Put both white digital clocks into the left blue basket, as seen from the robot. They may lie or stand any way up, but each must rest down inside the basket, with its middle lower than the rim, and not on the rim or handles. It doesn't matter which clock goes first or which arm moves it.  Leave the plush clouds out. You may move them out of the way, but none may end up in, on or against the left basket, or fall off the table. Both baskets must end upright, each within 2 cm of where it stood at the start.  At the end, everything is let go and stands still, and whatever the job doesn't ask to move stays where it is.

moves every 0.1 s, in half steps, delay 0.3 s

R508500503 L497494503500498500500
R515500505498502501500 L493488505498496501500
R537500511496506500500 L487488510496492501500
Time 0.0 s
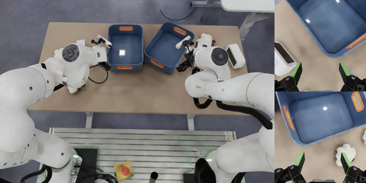C564 R563754416482585550579482559083e609645292 L454757417519586547582512444082e405646295

R548500513494508500500 L482490514496488501500
R561498519493510499500 L474496521494484500500
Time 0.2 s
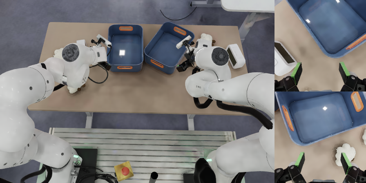C564 R564754416482585550579482559083e609645292 L454757417519586548583512445082e405646295

R563498518491510499500 L470500527492480501500
R564498520491510499500 L468500532492478501500
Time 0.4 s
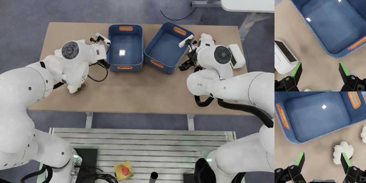C564 R568755417483586548581484557083e610645292 L453755418517587547584512448082e405646295

R565500522492510501500 L468500532492478501500
R565502522494510500500 L466502529492478501500
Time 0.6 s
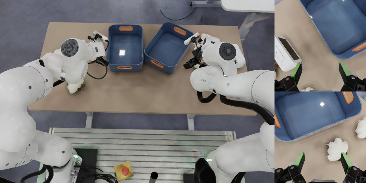C564 R575755419485587547583485554083e611645292 L449755421514588546588510453082e406646295

R565502522492508501500 L467500530492478501500
R565500522492510501500 L468500532491476499500
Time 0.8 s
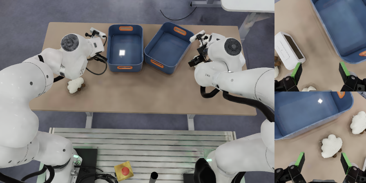C564 R582754421487589545585487551083e611645293 L446755424511589544591509460082e407646298

R563500522492510501500 L467500530491476499500
R562500520494508500500 L467500530491478499500
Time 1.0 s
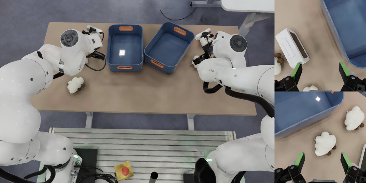C564 R589755423489590543587488548083e612645294 L442755427507590542594508468082e408646300

R564500520492508501500 L467500530491478499500
R565498522492510501500 L468500532490478497500
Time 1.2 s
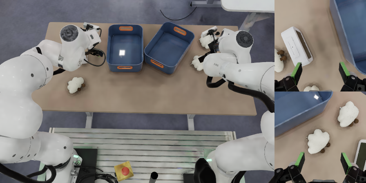C564 R596755425490591541589490545083e613645296 L439755430504592540597506476082e408646303

R563500522492510501500 L466500533490478497500
R563502522492510501500 L475500523493484499500
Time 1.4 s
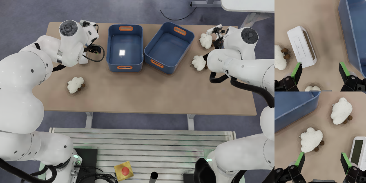C564 R603755427491592539590491542083e613645298 L435755433501593537599505484082e409646306

R564502520492510501500 L483498517496490500500
R565498522493508503500 L489500511497492499500
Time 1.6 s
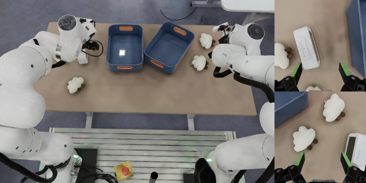C564 R610754429492593536592493538083e613645300 L431755436499594534600503492082e409647309

R564498520493508503500 L487500512497492499500
R558500520493508503500 L486500512497492499500
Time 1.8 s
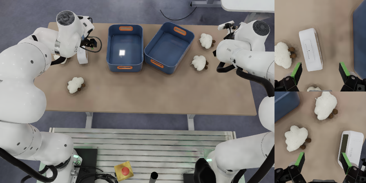C564 R617755431493594534594494535083e613646303 L429755438498595531600503497082e408647312

R548500517494506500500 L489500511497492499500
R526500511 L494500507
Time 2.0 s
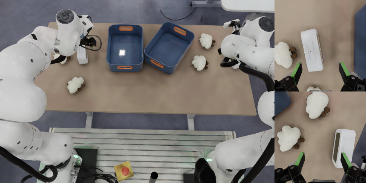C564 R624755433494595532595496532083e614646306 L428755439498595531600502500082e408647313

R517500506496502501500 L494500507497496499500
R513500506497504503500 L491500510497494499500
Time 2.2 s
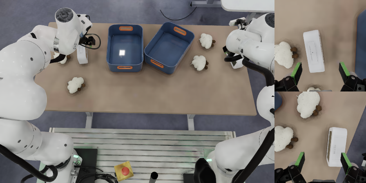C564 R630755435494595530596497529083e614647309 L426755440497595530600502503082e408647314

R523500510 L486500514497492499500
R525500509498502501500 L488500513497492499500
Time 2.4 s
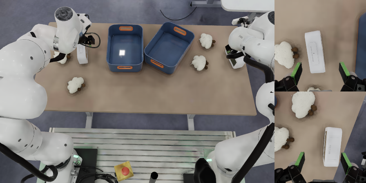C564 R632755436494596529596497528083e614647311 L426755441497596529600502505082e408648315

R519500505496502501500 L488500509497492499500
R516500507 L490498508497494499500
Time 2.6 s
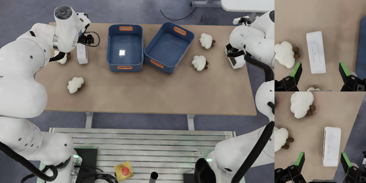C564 R634755437494596528596499526083e614647312 L425755442497596528600501507082e408648315

R513500506498502501500 L492500507497496499500
R512502504 L496500506499496498500
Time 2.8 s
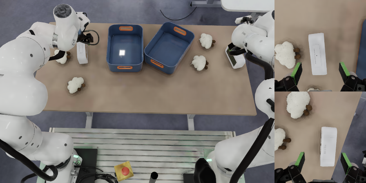C564 R636755437494596527597499525083e614648313 L423755443496596527599501510082e408648317

R512502504498502501500 L496500506499496498500
R513502506 L496500506499496498500
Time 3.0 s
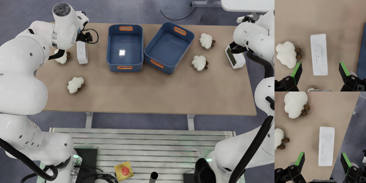C564 R638755438494596526597499525083e614648315 L422755443496596527599501512082e408648317

R509502505 L496500506
R503502503
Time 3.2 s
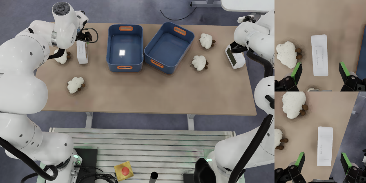C564 R639755438494596526597499524083e614648315 L422755444496596526599500513082e408648318

hold
hold
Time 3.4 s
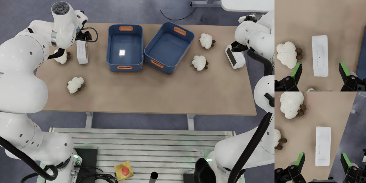C564 R641755439494597525597500524083e615648316 L421755444497597526599500514082e408648318

hold
hold
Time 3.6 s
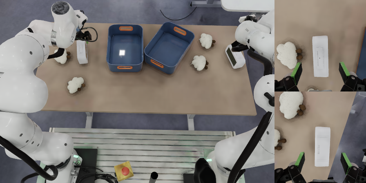C564 R641755439494597525597500524083e615648316 L421755445497597526599500515082e408648319

hold
R502512499500502500500 L500514500
R502526499 L500526500
R502546499 L500546500501498502500
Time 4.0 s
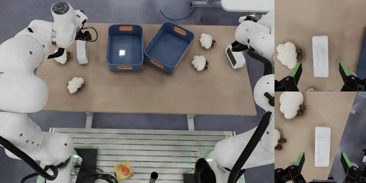C564 R641755439494597525597500524083e615648317 L421755445497597526599500515082e408648319

R502554499 L498554501
R500552500 L498552501
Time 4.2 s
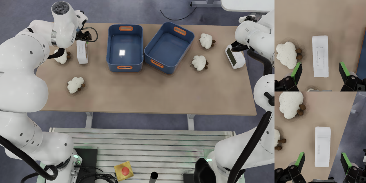C564 R641757439494597525597500523083e614649317 L421757444497597525599500515082e408649319

R498544501 L499544503
R498530501500500500460 L498530501500500500460
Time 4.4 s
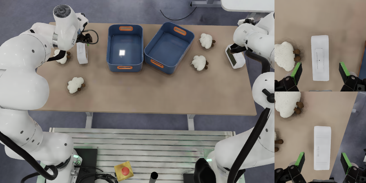C564 R641762438494597525597500523083e614649320 L421762444496597525599500515082e408649322

R501522502500500500460 L500522500500500500460
R501510502500500500460 L500510500500500500460
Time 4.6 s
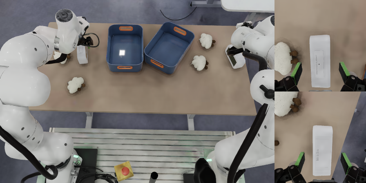C564 R641767438494597525597500523083e614650322 L421767444496597525599500515082e408650325

R499502503502500499460 L500502500502500499460
R498498501502500499460 L500498500502500499460
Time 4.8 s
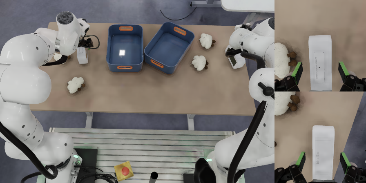C564 R641770438494597525597500523080e614651324 L421770444496597525599500515080e408651326

R499498498500500500460 L499500498500500500460
R499496498500500500460 L499496496501500502460
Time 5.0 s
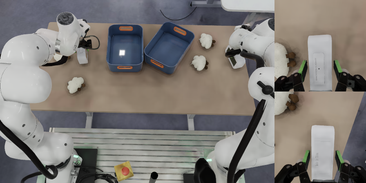C564 R641771439494597525597500523056e614651325 L421771445496597525599500515057e408651327

R499490498500500500460 L499492498501500502460
R499456498500500500460 L499458498500500500460
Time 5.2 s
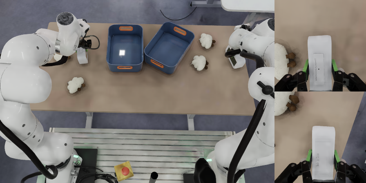C564 R641771439494597525597500523047e614651325 L421771445496597525599500516048e408651327

R499426498 L499426498
R501398497 L499396498
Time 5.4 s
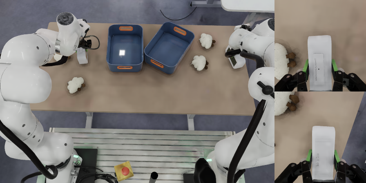C564 R641771439494597525597500523047e614651325 L421771445496597525599500515048e408651327

R501396497 L501392497
R499418498 L502416499
